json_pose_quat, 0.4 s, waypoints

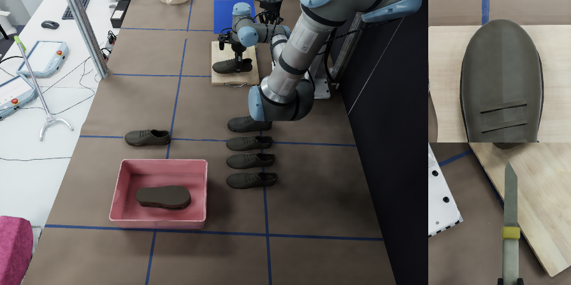R 153 -252 100, 12 23 -97, 88 -47 0, 17. L 308 -33 44, 0 0 -100, 3 -100 0, 63. Camera 382 1123 1031, 2 -57 -82, -100 -3 -1
{"right": {"position": [0.153, -0.252, 0.100], "rotation": [0.066, -0.850, -0.511, -0.110], "gripper": 0.017}, "left": {"position": [0.308, -0.033, 0.044], "rotation": [0.002, -1.000, -0.016, 0.002], "gripper": 0.063}}

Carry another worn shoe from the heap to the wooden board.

{"right": {"rotation": [0.066, -0.850, -0.511, -0.109], "gripper": 0.000}, "left": {"position": [0.293, -0.043, 0.043], "rotation": [0.000, -1.000, -0.021, 0.003], "gripper": 0.023}}
